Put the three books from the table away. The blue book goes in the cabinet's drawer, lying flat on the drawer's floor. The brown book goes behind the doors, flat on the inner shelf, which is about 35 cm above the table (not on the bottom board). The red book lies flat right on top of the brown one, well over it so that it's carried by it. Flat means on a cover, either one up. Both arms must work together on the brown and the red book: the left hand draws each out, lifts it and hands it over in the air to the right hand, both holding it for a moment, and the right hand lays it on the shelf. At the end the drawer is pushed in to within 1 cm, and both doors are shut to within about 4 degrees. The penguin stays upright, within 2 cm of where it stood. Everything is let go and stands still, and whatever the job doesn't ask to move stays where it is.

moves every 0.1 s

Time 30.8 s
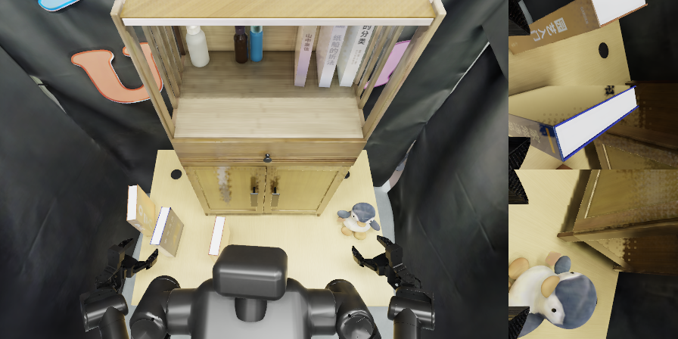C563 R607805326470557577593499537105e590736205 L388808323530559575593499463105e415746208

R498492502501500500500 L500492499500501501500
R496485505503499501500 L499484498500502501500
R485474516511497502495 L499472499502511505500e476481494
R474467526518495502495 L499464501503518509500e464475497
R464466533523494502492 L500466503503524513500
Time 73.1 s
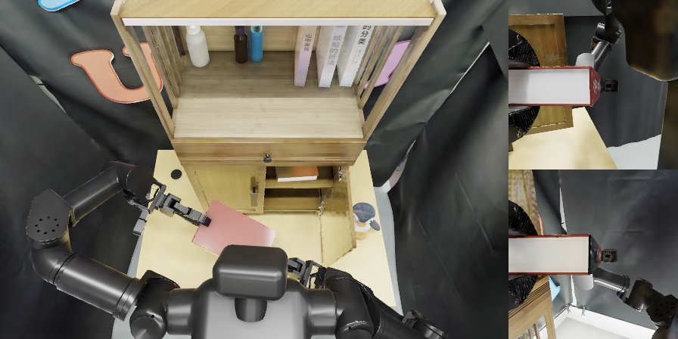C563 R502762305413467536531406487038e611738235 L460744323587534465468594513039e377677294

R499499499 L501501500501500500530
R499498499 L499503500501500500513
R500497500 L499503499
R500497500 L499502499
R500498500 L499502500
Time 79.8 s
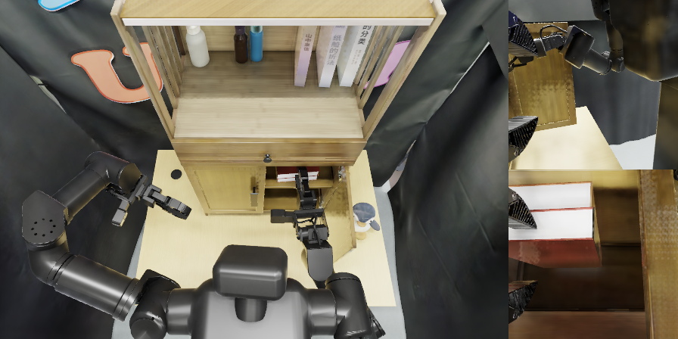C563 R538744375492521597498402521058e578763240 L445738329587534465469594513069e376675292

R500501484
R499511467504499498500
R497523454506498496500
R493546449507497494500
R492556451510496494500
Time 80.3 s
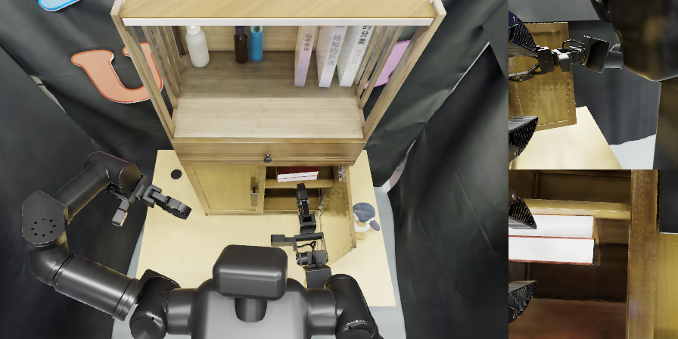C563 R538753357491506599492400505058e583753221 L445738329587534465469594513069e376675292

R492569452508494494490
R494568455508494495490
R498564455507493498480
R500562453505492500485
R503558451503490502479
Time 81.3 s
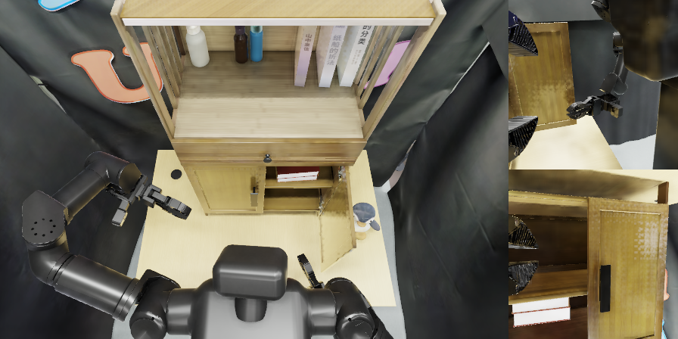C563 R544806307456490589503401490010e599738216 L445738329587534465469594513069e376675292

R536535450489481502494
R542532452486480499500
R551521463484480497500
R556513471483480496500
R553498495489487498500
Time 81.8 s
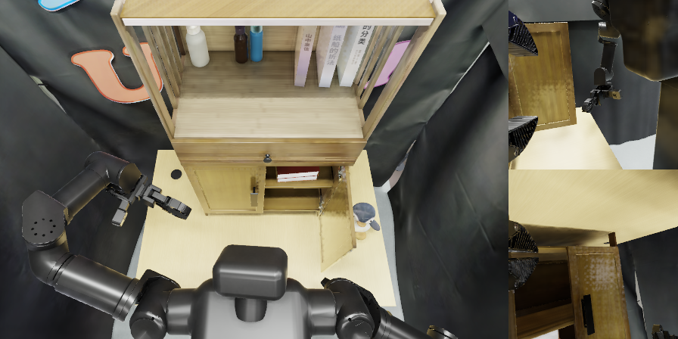C563 R568817288429511569501401517005e616726230 L445738329587534465469594513069e376675292

R548489515493495500500
R533482535498502502500
R524481547501506503500
R505487537502504503500
R493494523501502501500
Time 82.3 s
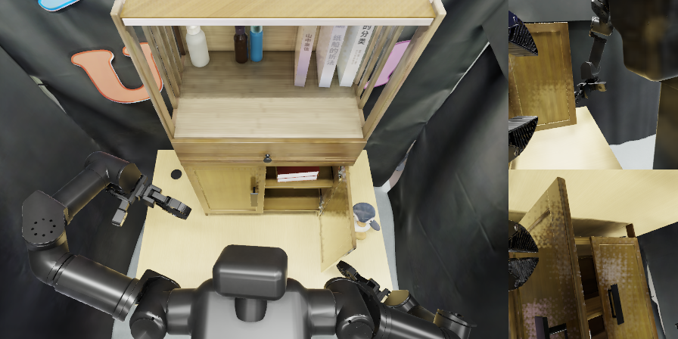C563 R581811304431511572505402520005e621722238 L445738329587534465469594513069e376675292

R480497509500502501500
R472498502501503501500e496501486
R467499498500503501500e493503482
R466499500500504501500
R458498505500504501500
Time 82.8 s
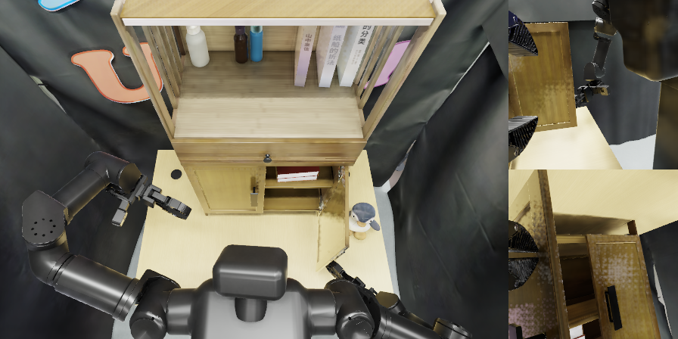C563 R569811306435512575505402519005e619722233 L445738329587534465469594513069e376675292

R450498509500505501500
R447496514501506502500
R446496517501506502500
R448496524501506502500
R451495529501506502500
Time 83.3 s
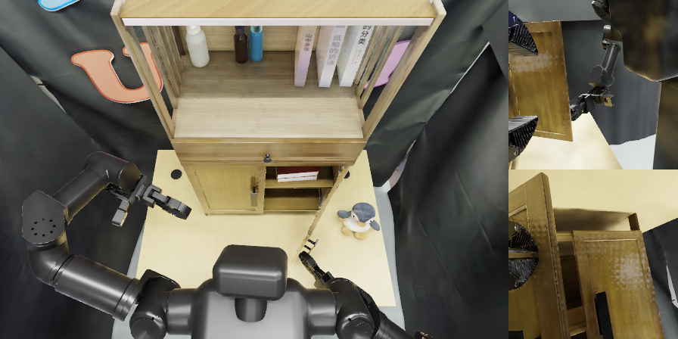C563 R542811315444512582507402519005e609733224 L445738329587534465469594513069e376675292

R455495534501506502500
R457495538501506501500
R461495542501505501500
R464494545502505502500
R469495549502506501500
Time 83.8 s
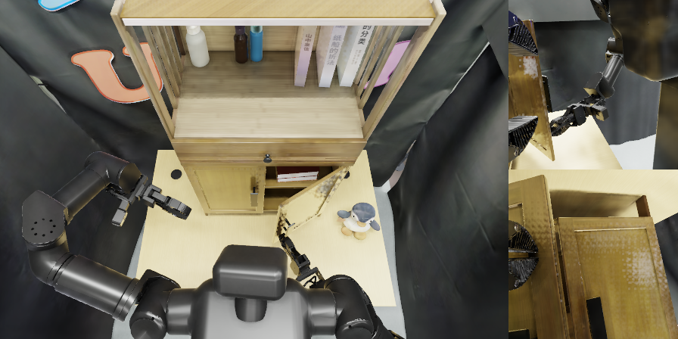C563 R523811334452512587509402518005e594749225 L445738329587534465469594513069e376675292

R473496550501506501500
R479495547501506501500
R483496544501505501500
R488497533501503501500
R493497525501502500500
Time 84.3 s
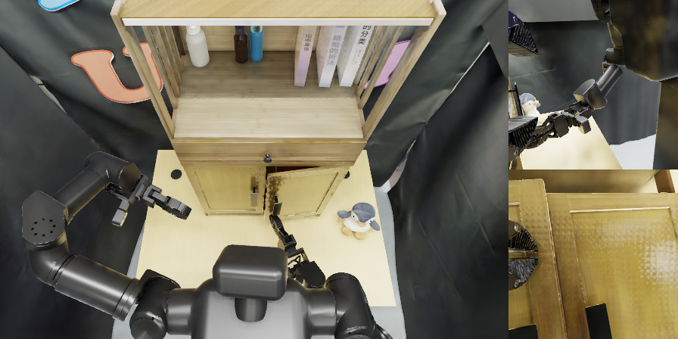C563 R515810354460511591512402517005e582760233 L445738329587534465469594513069e376675292

R495498519501502500500
R495498517
R496498514500501500500
R497498511
R497498507
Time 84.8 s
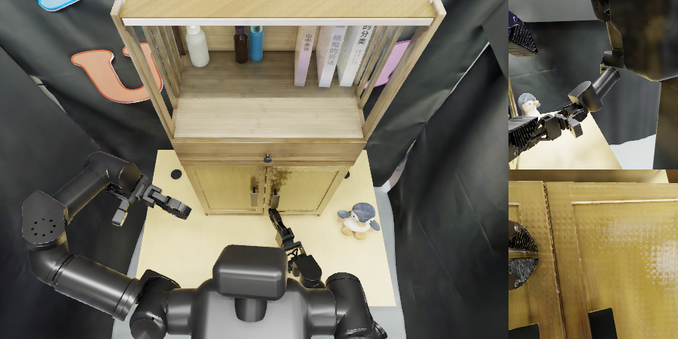C563 R515810361462511592512402517005e578762237 L445738329587534465469594513069e376675292

R497499505501501500500
R497499503
R497498501
R498498501
R498498501
R498498501
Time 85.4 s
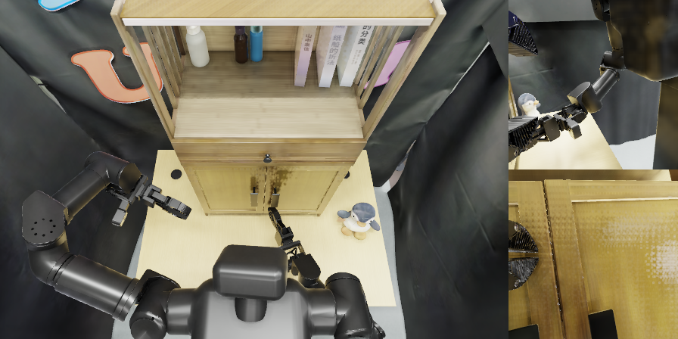C563 R514810362463511592512402516005e577763238 L445738329587534465469594513069e376675292

hold
hold
hold
hold
R502495494500500500540
R505490488500500500540
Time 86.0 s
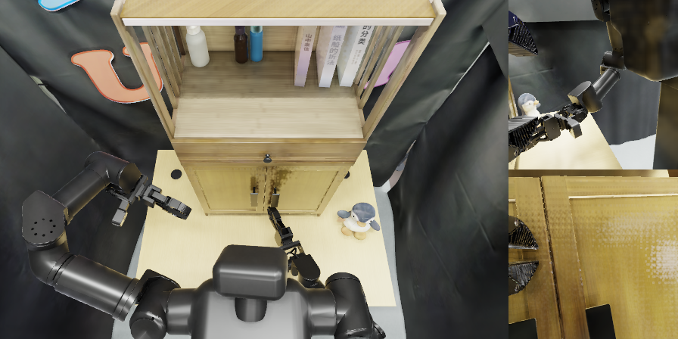C563 R514808361463510592512402515022e579762236 L445738329587534465469594513069e376675292

R512480472499500500540
R517471461499500500526
R517469457499500500515
R516471459499500500507
R512481471
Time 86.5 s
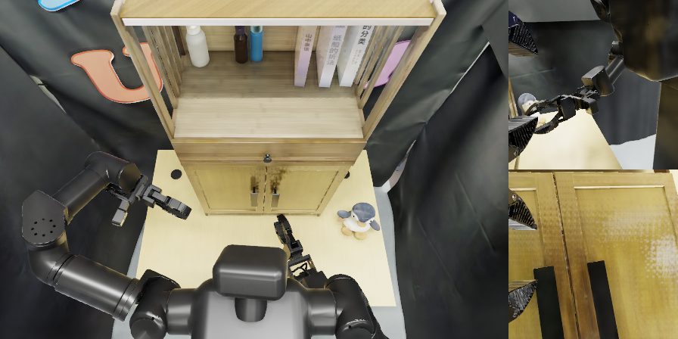C563 R521794343463510592513402516057e588751221 L445738329587534465469594513069e376675292

R507490483
R504496493
R502499498
hold
hold
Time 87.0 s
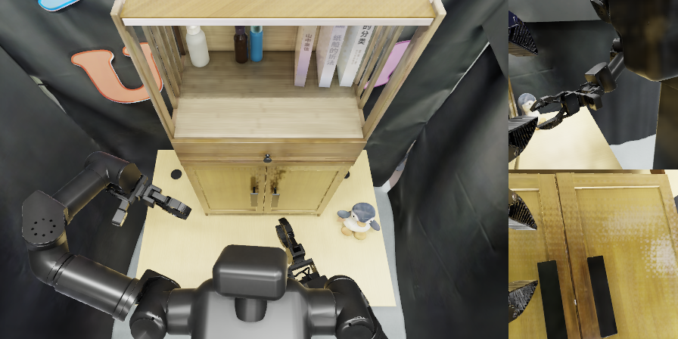C563 R522792341463511592513402516057e591748219 L445738329587534465469594513069e376675292

hold
hold
hold
hold
hold
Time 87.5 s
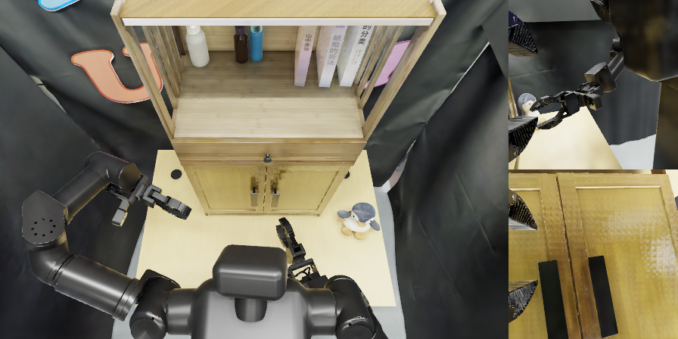C563 R522792341463511592513402516057e591748219 L445738329587534465469594513069e376675292

hold
hold
hold
hold
hold
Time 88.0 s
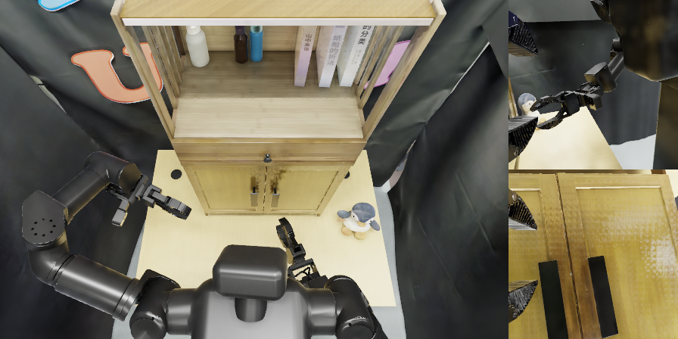C563 R522793341463511592512402516057e591748219 L445738329587534465469594513069e376675292

done
